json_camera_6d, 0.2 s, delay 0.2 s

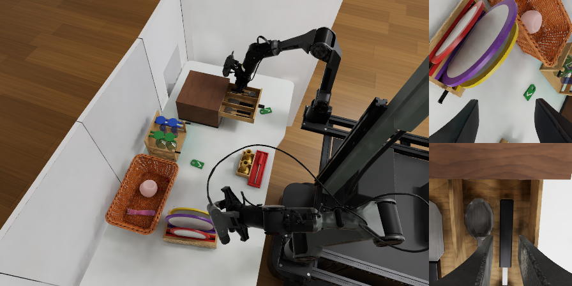R 114 -252 1313, -16 48 86, 28 -82 50, 19. L 17 210 869, -55 10 83, -35 -93 -12, 47. Camera 1107, 0 -52 -85
{"right": {"position": [0.114, -0.252, 1.313], "rotation": [-0.947, -0.321, 0.004, 0.279, -0.817, 0.504], "gripper": 0.019}, "left": {"position": [0.017, 0.210, 0.869], "rotation": [-0.755, 0.359, -0.549, -0.351, -0.928, -0.125], "gripper": 0.047}}

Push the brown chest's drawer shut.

{"right": {"position": [0.113, -0.253, 1.311], "rotation": [-0.947, -0.320, 0.004, 0.278, -0.817, 0.504], "gripper": 0.017}, "left": {"position": [-0.006, 0.185, 0.920], "rotation": [-0.851, 0.210, -0.482, -0.245, -0.969, 0.011], "gripper": 0.048}}
